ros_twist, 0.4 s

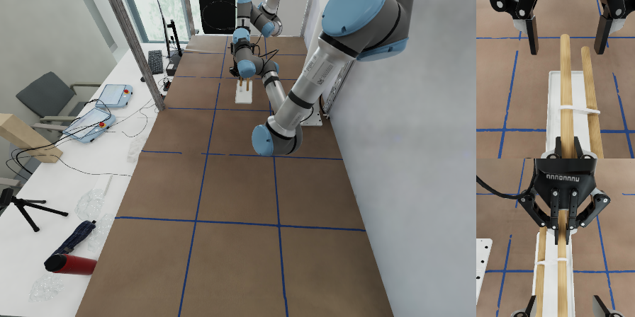R 408 -88 304, 1 44 -90, 100 -1 0, 73. L 409 21 265, -1 -42 -91, -100 2 0, 17. Camera 380 1056 917, 3 -57 -82, -100 -4 -1

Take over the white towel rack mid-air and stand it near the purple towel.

right_twist: {linear: {x: 0.000, y: 0.011, z: -0.029}, angular: {x: 0.00, y: 0.00, z: -0.01}}
right_gripper: {position: 0.042}
left_twist: {linear: {x: 0.000, y: 0.000, z: 0.000}, angular: {x: 0.00, y: 0.00, z: 0.00}}
left_gripper: {position: 0.001}
